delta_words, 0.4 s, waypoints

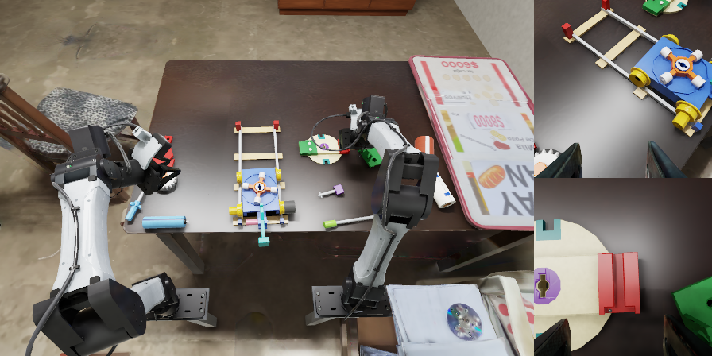R 296 762 599, -3 87 50, 100 1 5, 57. L -235 596 385, 55 62 56, 71 0 -70, 41. Camera 843, 1 86 51, 100 -2 0

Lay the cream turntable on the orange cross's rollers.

R down 29 away 16 tipaway 0 open 1 L up 1 tipaway 0
